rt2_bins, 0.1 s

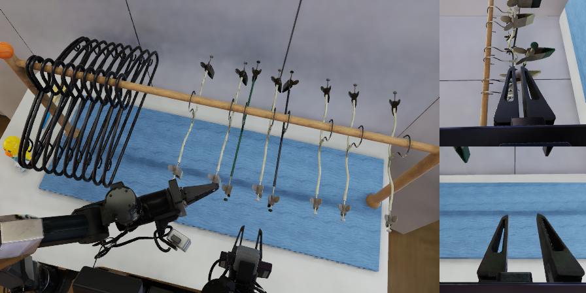R 214 -200 200, 97 0 -24, 1 -100 0, 34. L 268 -98 287, 53 -85 0, 0 0 -100, 8. Camera 51 -167 982, 41 10 -91, 24 -97 0

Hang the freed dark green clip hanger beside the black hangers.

0 128 132 131 128 125 127 164 128 136 128 128 128 128 255
